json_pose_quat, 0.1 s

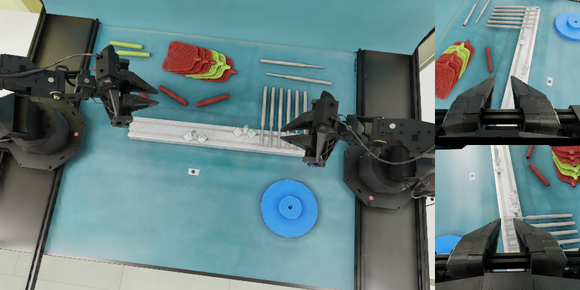R 33 -177 150, 10 79 -60, 99 -11 1, 19. L 74 150 188, 20 -84 -50, -97 -24 1, 20. Camera -239 -27 897, 29 2 -96, 11 -99 1
{"right": {"position": [0.033, -0.177, 0.150], "rotation": [0.293, -0.667, -0.597, -0.335], "gripper": 0.019}, "left": {"position": [0.074, 0.150, 0.188], "rotation": [0.312, 0.684, -0.531, 0.391], "gripper": 0.020}}

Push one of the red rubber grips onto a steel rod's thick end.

{"right": {"position": [0.041, -0.179, 0.137], "rotation": [0.273, -0.728, -0.557, -0.292], "gripper": 0.018}, "left": {"position": [0.103, 0.151, 0.172], "rotation": [0.267, 0.725, -0.519, 0.366]}}
